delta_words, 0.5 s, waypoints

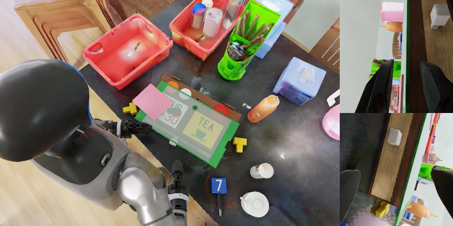R 21 715 69, 1 43 90, -2 -90 43, 77. L -74 717 209, 100 -1 1, 1 100 -2, 28. Camera 809, -1 94 35, 100 1 0

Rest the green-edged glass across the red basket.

R left 2 down 1 near 6 tipnear 1 close 1 L right 23 down 1 away 5 ccw 1 close 1
